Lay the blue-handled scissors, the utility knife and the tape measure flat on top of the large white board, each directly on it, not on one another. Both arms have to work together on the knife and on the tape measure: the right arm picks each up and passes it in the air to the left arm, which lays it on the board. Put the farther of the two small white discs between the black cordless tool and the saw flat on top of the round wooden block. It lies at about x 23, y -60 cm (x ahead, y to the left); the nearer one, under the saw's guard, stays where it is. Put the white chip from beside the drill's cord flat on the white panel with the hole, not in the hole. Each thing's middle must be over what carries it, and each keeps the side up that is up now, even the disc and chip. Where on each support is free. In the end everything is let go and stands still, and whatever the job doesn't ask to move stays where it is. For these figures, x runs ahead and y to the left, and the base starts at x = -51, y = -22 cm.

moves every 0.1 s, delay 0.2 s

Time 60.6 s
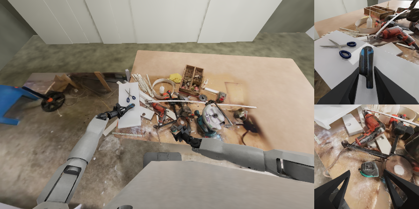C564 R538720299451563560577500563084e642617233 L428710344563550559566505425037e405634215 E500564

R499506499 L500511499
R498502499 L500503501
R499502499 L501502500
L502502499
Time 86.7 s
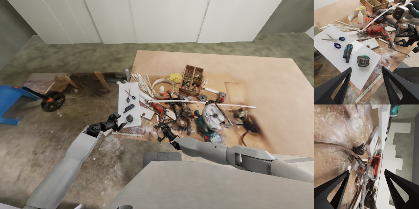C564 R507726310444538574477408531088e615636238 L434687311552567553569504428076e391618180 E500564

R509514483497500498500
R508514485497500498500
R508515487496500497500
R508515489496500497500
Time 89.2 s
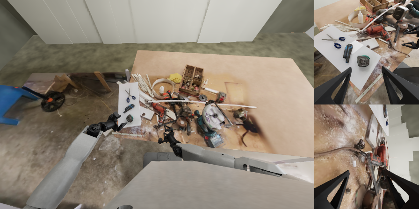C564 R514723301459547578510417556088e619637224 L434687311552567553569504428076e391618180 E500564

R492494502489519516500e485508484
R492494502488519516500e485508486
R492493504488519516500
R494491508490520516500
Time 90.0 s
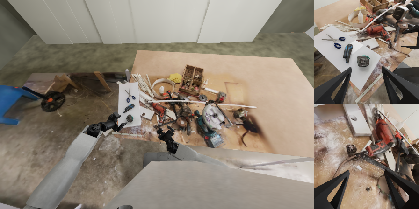C564 R512724302477564573571461558088e607643208 L434687311552567553569504428076e391618179 E500564

R496496504488520515500
R495496503488520515500e478505487
R494503503491515511500e481505494
R495508506495510507500
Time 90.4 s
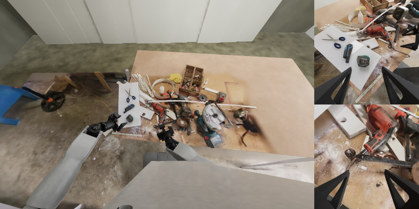C564 R511725301480574565591489541088e599645201 L434687311552567553569504428076e391618179 E500564

R498512507498506503500
R501514505
R501507505
R502500507
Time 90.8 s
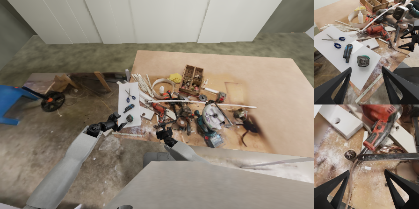C564 R509729301480577561595501530088e594646199 L434687311552567553569504428076e391618179 E500564

R500495507
R499494507
R500494507
R500496506
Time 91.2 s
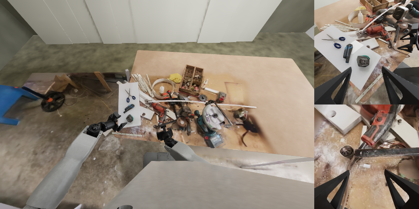C564 R510732301480578560595501530088e593646199 L434687311552567553569504428076e391618179 E500564

R501498504
hold
hold
hold
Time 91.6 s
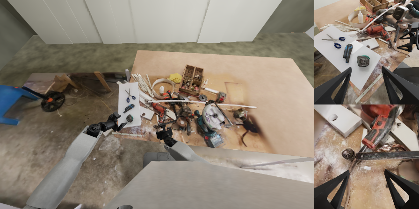C564 R510731302480577561596501530088e593647199 L434687311552567553569504428076e391618179 E500564

R500500500501500500460
R500501499501500500460
R501501499500500499471
R501501499500500499492
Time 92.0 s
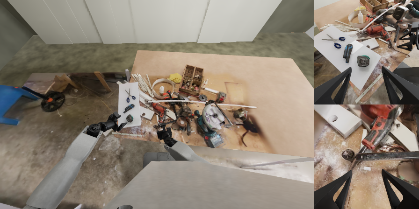C564 R510730302481576561596501529064e593647200 L434687311552567553569504428076e391618179 E500564

R500502500498501499500
R500503501495502499500
R498503502493502499500
R500503504493503498500
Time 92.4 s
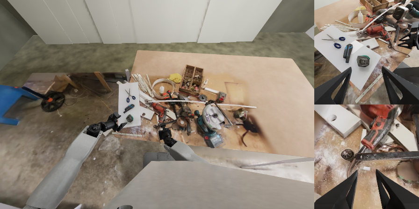C564 R510731302482578560596500529045e592647200 L434687311552567553569504428076e391618179 E500564

R500504504492504497500
R499505503492504498500
R496506503495502499500
R498507503
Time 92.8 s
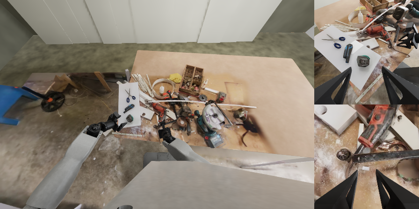C564 R510732303488585551597500524045e587648201 L434687311552567553569504428076e391618179 E500564

R501507503
R500507502
R499507502
R499508502
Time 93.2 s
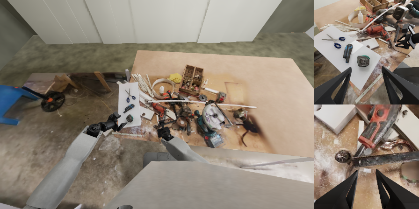C564 R509734304489586550597500523045e584648203 L434687311552567553569504428076e391618179 E500564

R498505502
R498502502
hold
hold
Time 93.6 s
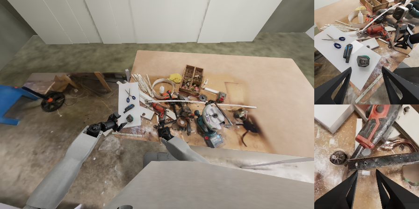C564 R510736305489586550597499522045e584649204 L434687311552567553569504428076e391618179 E500564

hold
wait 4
R500501499499500500460
R501501500499500500460
R502500500500500499469
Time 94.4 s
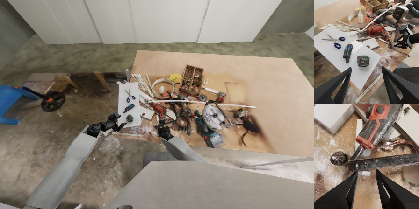C564 R509736305489586550597500523038e583649204 L434687311552567553569504428076e391618179 E500564

R502500500500500499480
R503495499500501500480
R503490497499500500480
R503484494
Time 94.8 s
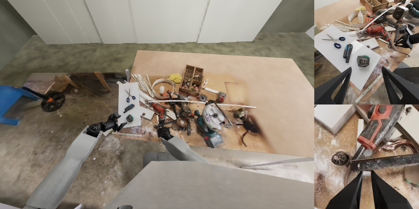C564 R509736305489586549597500523021e583649204 L434687311552567553569504428076e391618179 E500564

R504481493
R506480494
R503480495
R500487498
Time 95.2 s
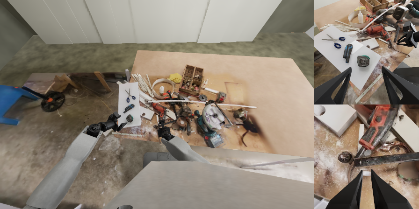C564 R510730304489586549597500523021e585648202 L434687311552567553569504428076e391618179 E500564

R499494499
hold
hold
hold
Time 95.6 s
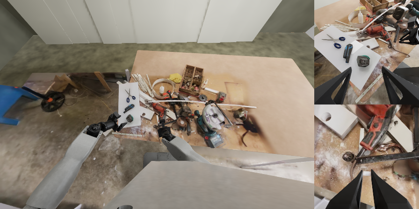C564 R510726303488586549597500523021e587648200 L434687311552567553569504428076e391618179 E500564

R499491501499499501490
R497483503500498501490
R491479512501496501490
R485481518501495500490
R474488532501492500490
R466495541501490501490e492503555
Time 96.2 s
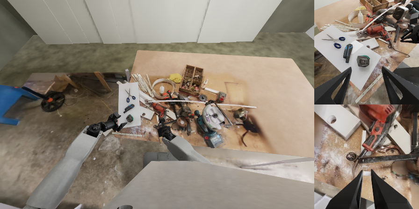C564 R508720304487587547596500528021e587648204 L434687311552567553569504428076e391618179 E500564

R459502549502489501490e486501567
R457507556502489501490e479498571
R456512559502490500490e471495572
R453513560502490500490e464491572
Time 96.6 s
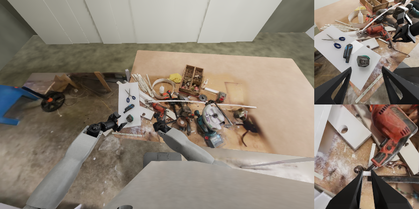C564 R498721315481587545592500538021e584648218 L434687311552567553569504428076e391618179 E500564

R455511554502491501490e464489565
R460509549502492501490e465487558
R471508538501495501490e472489543
R482507526501497500490e479491528
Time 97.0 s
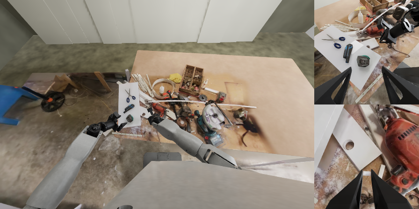C564 R485727331476587544588500548021e575646237 L434687311552567553569504428076e391618179 E500564

R490509512
R493513501
R498510497
R499503499
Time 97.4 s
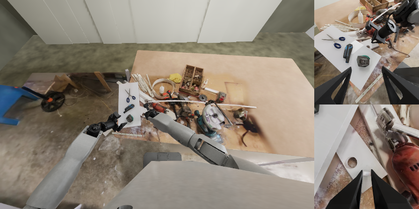C564 R477730340473586544586500551021e566643249 L434687311552567553569504428076e391618179 E500564

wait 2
R498499500
hold
R500500500500500501518
R501501499500500500518
R502492497500500500516
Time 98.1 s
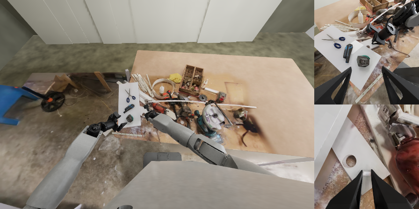C564 R477732340474586543586500552021e566643248 L434687311552567553569504428076e391618179 E500564

R502483496
R502474493
R503469491
R502463487e524501494
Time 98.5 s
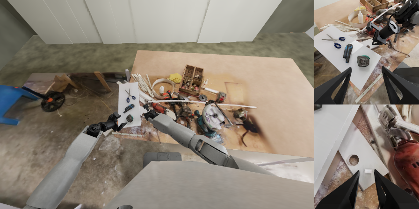C564 R477726338474586543585500552037e569644247 L434687311552567553569504428076e391618179 E500564

R501461484e524500495
R502465487
R502470491
R501480493
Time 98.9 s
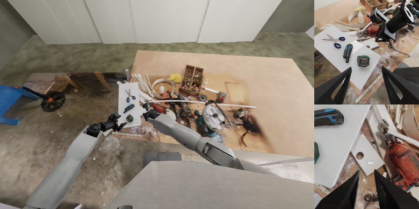C564 R477713333473586543585501552037e575644245 L434687311552567553569504428076e391618179 E500564

R500489491e513497507
R501496495e511496509
R504499502
R506497509
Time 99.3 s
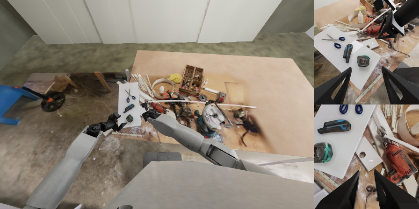C564 R476706329472586542585502552037e578644244 L434687311552567553569504428076e391618179 E500564

R502499503
hold
hold
hold
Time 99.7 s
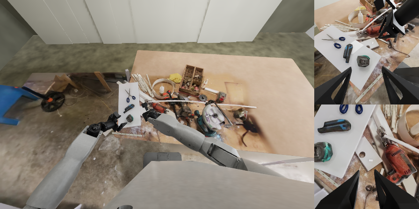C564 R477705330473586543585501552037e580644245 L434687311552567553569504428076e391618179 E500564

hold
hold
hold
hold
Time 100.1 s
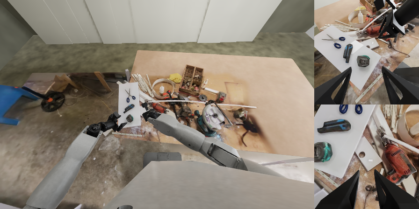C564 R477705330473586543585501552037e580644245 L434687311552567553569504428076e391618179 E500564

hold
hold
hold
hold
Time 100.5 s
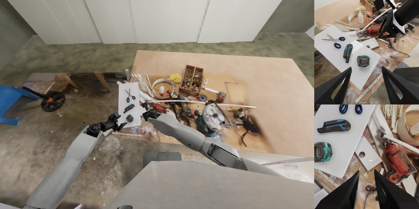C564 R477705330473586543585501552037e580644245 L434687311552567553569504428076e391618179 E500564

hold
hold
hold
hold
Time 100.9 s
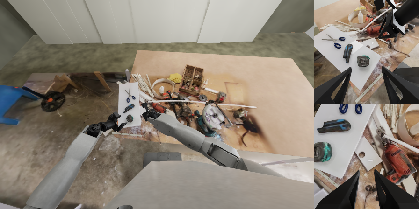C564 R477705330473586543585501552037e580644245 L434687311552567553569504428076e391618179 E500564

done
